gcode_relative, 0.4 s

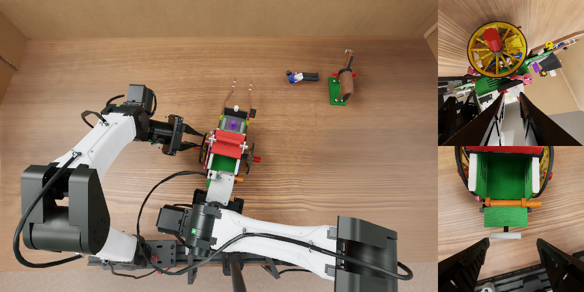R 143 23 109, 46 -15 -88, -24 -97 4, 76. L 298 80 141, -2 -86 -50, 90 -23 36, 25. Camera 59 26 791, 32 0 -95, -2 -100 0

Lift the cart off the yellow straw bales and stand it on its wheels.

T1 G91 G1 X0.4 Y-0.1 Z-1.0 A-0.1 B0.2 C-0.1 S77.0
T2 G91 G1 X0.0 Y0.0 Z0.0 A0.0 B0.0 C0.0 S25.4
